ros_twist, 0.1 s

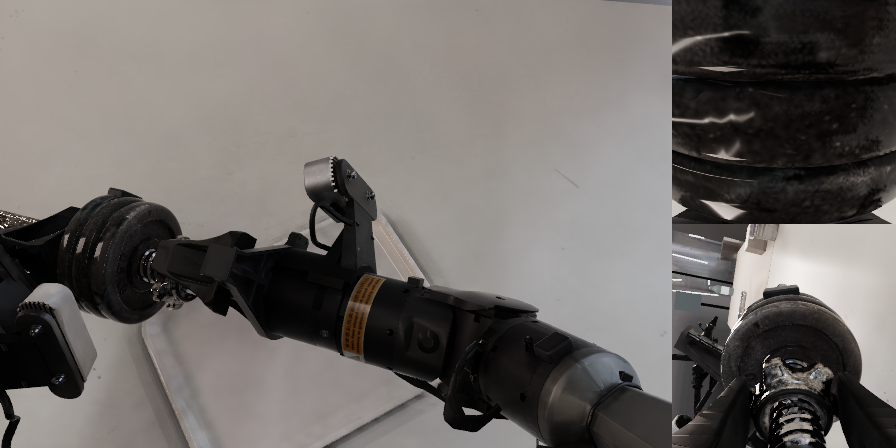R 306 111 171, 26 93 -25, 21 -31 -93, 45. L 337 217 138, 89 -33 -33, -39 -13 -91, 23. Camera 92 -18 647, 48 5 -88, 11 -99 0

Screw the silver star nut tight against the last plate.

right_twist: {linear: {x: -0.008, y: 0.010, z: 0.000}, angular: {x: -0.58, y: -2.20, z: 0.50}}
right_gripper: {position: 0.069}
left_twist: {linear: {x: 0.000, y: 0.000, z: 0.000}, angular: {x: 0.00, y: 0.00, z: 0.00}}
left_gripper: {position: 0.000}
